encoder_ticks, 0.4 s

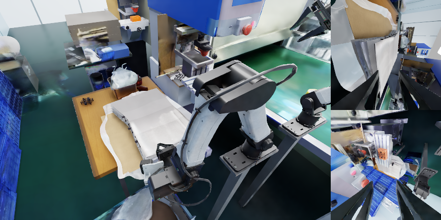R joints -5 56 91 -92 -20 86, 169 -116 488, 53 31 -79, -83 1 -56, 49. L joints 86 121 45 -11 67 -5, 173 432 136, 92 -4 -39, 39 1 92, 43. Camera -176 594 690, 66 -34 -67, -46 -89 0
1995,2687,3088,996,1818,3032,49,3030,3426,2564,1925,2811,1991,43

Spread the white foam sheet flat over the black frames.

1995,2687,3088,996,1818,3032,49,3020,3109,2551,1754,2670,1800,59
